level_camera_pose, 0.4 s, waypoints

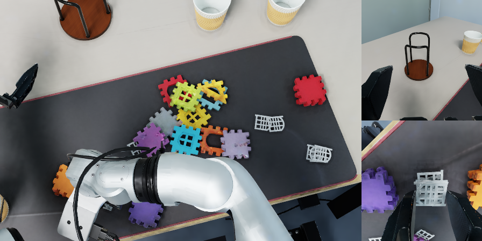R -128 892 168, 1 100 -3, -92 2 40, 30. L -266 745 358, 46 15 87, 88 0 -47, 82. Camera 929, 0 95 32, 100 0 0
R468723292501600497408502540030 L433686339546515587588500453082

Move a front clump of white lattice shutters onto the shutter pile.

R468725293501600499408501539041
